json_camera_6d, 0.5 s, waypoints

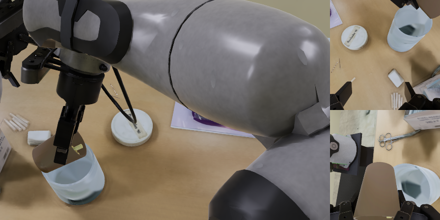R -191 76 746, -30 88 36, -2 -39 92, 63. L -288 -79 863, 29 75 60, -59 63 -51, 88. Camera 857, 6 -59 -81
{"right": {"position": [-0.191, 0.076, 0.746], "rotation": [-0.955, -0.264, -0.133, -0.022, -0.386, 0.922], "gripper": 0.063}, "left": {"position": [-0.288, -0.079, 0.863], "rotation": [0.758, 0.204, -0.620, -0.586, 0.632, -0.508], "gripper": 0.088}}

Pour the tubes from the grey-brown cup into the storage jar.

{"right": {"position": [-0.233, 0.093, 0.765], "rotation": [-0.926, -0.297, -0.234, -0.122, -0.351, 0.929], "gripper": 0.023}, "left": {"position": [-0.288, -0.079, 0.863], "rotation": [0.758, 0.204, -0.619, -0.585, 0.632, -0.508], "gripper": 0.088}}
